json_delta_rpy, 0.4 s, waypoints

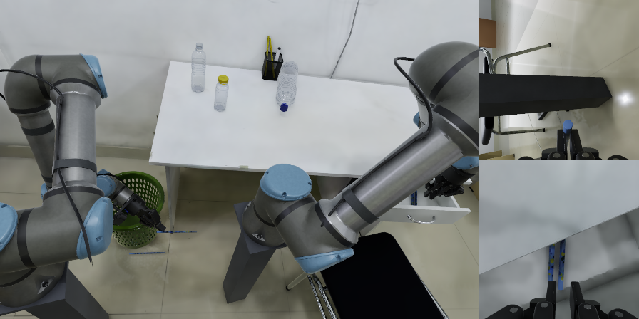R -12 -961 699, 0 0 -100, -65 -76 0, 16. L 217 -7 387, -62 -63 -47, 24 41 -88, 6. Camera -332 0 1478, 58 -29 -76, -28 -95 15

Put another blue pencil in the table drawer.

{"right": {"position": {"x": 0.0, "y": 0.1, "z": -0.3}}, "left": {"position": {"x": 42.0, "y": 15.0, "z": 166.9}, "rotation": {"roll": -6.5, "pitch": -1.4, "yaw": -4.4}, "grip": 0.00}}
